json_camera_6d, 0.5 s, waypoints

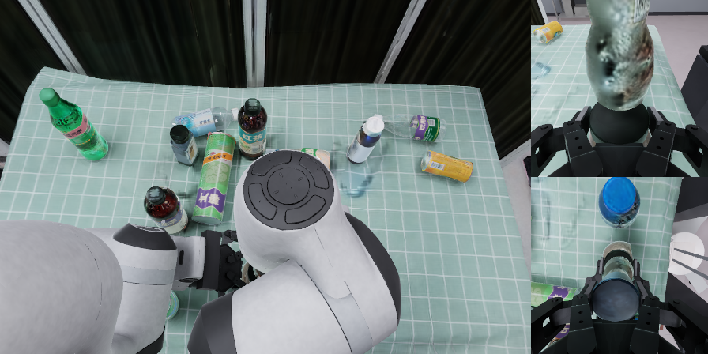R 7 126 599, -3 36 93, 2 93 -36, 41. L -2 181 737, 85 21 48, -2 93 -36, 61. Camera 844, 4 -36 -93
{"right": {"position": [0.007, 0.126, 0.599], "rotation": [0.999, -0.006, 0.035, 0.018, 0.933, -0.360], "gripper": 0.041}, "left": {"position": [-0.002, 0.181, 0.737], "rotation": [0.526, -0.299, -0.796, -0.023, 0.931, -0.364], "gripper": 0.061}}

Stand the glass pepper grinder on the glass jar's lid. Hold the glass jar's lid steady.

{"right": {"position": [0.004, 0.139, 0.630], "rotation": [0.999, 0.000, 0.041, 0.014, 0.932, -0.363], "gripper": 0.001}, "left": {"position": [-0.002, 0.183, 0.739], "rotation": [0.529, -0.298, -0.795, -0.023, 0.931, -0.364], "gripper": 0.022}}
